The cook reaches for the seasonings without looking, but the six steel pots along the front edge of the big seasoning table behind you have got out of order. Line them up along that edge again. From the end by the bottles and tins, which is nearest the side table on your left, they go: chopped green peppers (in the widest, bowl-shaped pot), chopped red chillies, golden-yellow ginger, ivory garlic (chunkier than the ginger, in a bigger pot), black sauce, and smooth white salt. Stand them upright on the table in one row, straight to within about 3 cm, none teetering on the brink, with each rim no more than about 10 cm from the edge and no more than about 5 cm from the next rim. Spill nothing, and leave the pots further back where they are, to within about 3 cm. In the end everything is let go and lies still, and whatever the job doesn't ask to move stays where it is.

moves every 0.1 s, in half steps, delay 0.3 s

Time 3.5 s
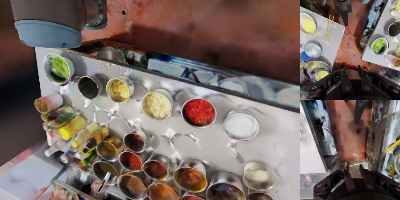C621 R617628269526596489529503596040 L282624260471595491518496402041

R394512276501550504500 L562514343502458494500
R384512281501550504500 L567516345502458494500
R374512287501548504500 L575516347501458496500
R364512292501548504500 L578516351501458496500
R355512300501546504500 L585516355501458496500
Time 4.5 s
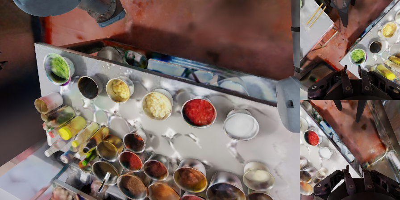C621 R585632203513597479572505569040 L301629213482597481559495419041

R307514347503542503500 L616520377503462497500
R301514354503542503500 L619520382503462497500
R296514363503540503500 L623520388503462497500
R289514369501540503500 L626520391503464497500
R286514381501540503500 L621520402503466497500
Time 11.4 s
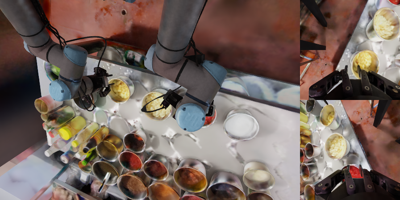C621 R476685171482594470549535580036 L385693182505598482527481406036

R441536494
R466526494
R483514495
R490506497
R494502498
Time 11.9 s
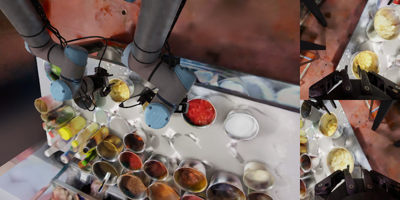C621 R457689171484596475552529580036 L386693182505598482527481406036

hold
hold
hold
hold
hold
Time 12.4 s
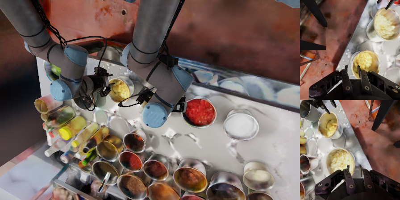C621 R454691170484596476552529580036 L385693182505598482527481406036

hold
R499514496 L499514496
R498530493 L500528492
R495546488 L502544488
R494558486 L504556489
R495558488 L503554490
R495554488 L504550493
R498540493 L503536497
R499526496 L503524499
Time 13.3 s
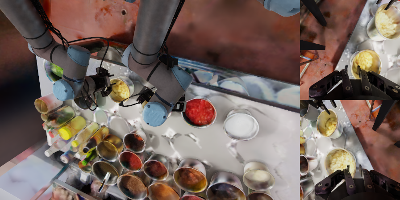C621 R453695169484596475552529580036 L385697181505598482527481406036

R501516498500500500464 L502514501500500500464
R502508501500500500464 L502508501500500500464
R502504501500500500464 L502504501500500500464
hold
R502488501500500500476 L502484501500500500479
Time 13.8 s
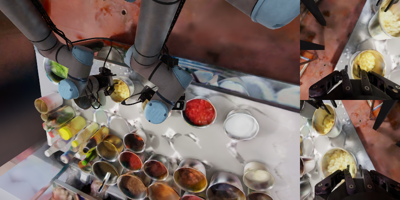C621 R453700168484596475552529580036 L385702180505598482527481406036

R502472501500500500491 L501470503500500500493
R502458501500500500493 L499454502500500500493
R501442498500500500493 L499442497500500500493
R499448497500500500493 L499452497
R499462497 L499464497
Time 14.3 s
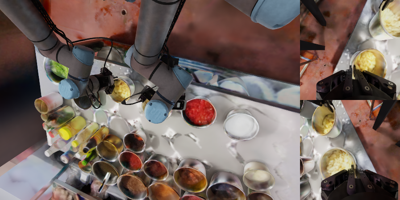C621 R453701168484596476553529580007 L386702180505598482527481405007

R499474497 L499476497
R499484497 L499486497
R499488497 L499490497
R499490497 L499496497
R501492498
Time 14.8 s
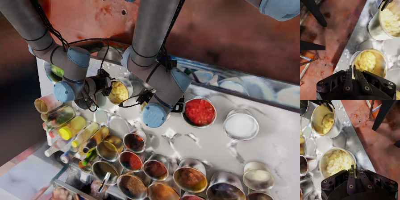C621 R453695168485596476553528580007 L386696180506598482527482405007

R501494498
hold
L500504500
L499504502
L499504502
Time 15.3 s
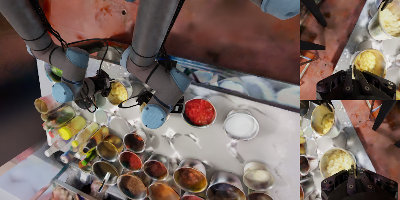C621 R453693168484596476553529580007 L386695180505598482527481405007

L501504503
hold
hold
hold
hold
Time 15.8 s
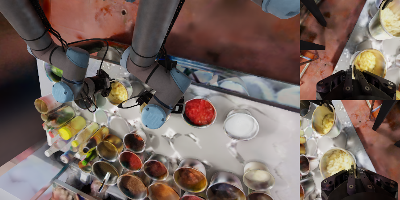C621 R453693168484596476553529580007 L386695180505598482527481406007

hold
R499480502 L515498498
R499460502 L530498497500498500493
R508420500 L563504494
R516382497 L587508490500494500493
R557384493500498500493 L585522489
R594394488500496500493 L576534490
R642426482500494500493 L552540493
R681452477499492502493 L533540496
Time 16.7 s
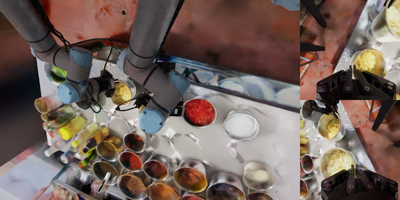C621 R454686168484596476553529580007 L392696180506598482528482406007

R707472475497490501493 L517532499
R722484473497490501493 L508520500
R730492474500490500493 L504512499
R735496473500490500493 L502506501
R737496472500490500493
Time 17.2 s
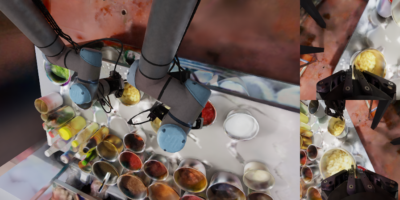C621 R475675164485596475550529582007 L400701179506598482529481406007

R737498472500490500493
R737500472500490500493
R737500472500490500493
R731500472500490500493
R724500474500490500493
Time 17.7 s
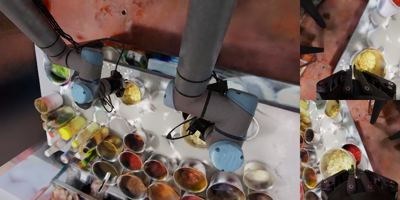C621 R507674160486596474546529584007 L400702179506598482529481406007

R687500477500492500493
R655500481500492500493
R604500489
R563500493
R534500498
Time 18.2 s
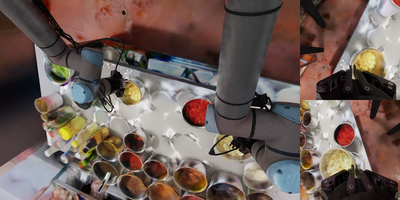C621 R544674156488596473541529586007 L400702179506598482529481406007

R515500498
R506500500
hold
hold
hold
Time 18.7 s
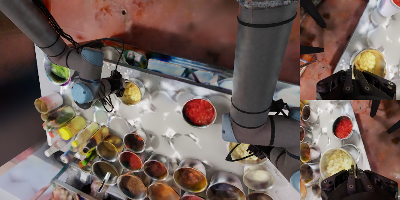C621 R554674155488596473539529587007 L400702179506598482529481406007

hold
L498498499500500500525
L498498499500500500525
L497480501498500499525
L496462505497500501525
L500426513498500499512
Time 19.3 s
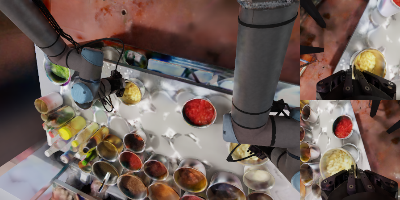C621 R555674154488596473539529587007 L400702179506598483529482406007

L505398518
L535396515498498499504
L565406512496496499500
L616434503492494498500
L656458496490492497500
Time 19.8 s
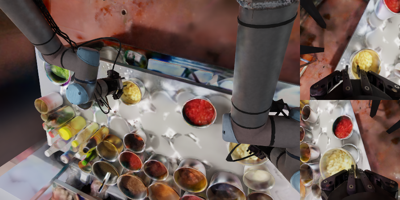C621 R554675155488596473539529587007 L400694180506598482529481406032

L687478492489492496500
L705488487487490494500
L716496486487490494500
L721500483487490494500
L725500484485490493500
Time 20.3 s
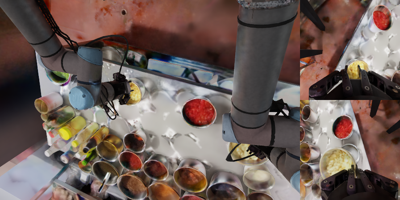C621 R554675155488596473539529587007 L415685180507597479532477408036

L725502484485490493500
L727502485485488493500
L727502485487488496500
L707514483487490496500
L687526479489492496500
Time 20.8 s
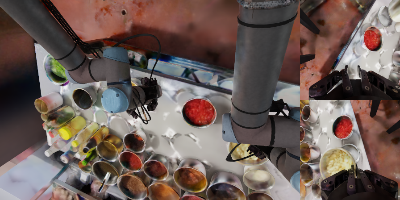C621 R554675154488596473539529587007 L450684177512595471536469412036

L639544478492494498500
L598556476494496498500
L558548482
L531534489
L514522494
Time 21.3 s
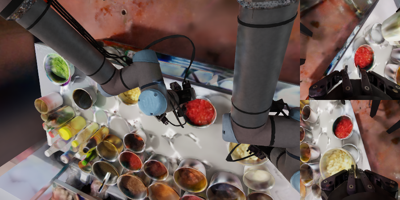C621 R554675154488596473539529587007 L478686174516593466539463416036

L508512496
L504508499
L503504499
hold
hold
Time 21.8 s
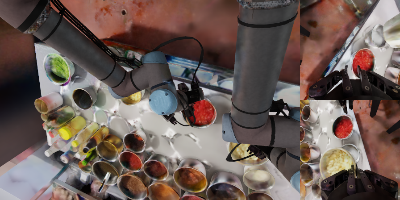C621 R554674154488596473539529587007 L485691172516592465540462417036

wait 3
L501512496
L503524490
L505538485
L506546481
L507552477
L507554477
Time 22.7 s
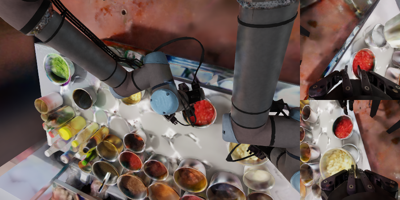C621 R554674154488596473539529587007 L485693172516592465540462417036

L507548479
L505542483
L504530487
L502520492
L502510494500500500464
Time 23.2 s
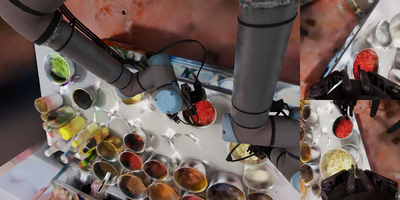C621 R554674154488596473539529587007 L487700169516592465540462417036

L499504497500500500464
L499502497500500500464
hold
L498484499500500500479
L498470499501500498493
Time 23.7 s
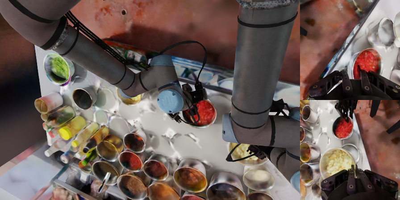C621 R554674154488596473539529587007 L487703168516592465540462417029

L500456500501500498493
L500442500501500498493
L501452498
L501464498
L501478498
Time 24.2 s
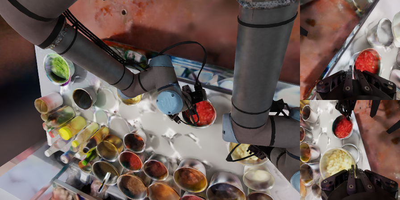C621 R554674154488596473539529587007 L487701168516592466540462417008

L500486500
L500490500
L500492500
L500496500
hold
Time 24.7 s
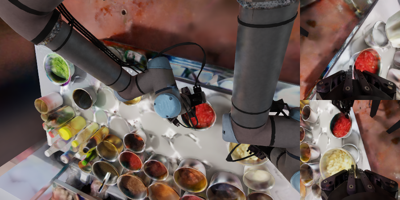C621 R554674154488596473539529587007 L487696167517593466540462417008

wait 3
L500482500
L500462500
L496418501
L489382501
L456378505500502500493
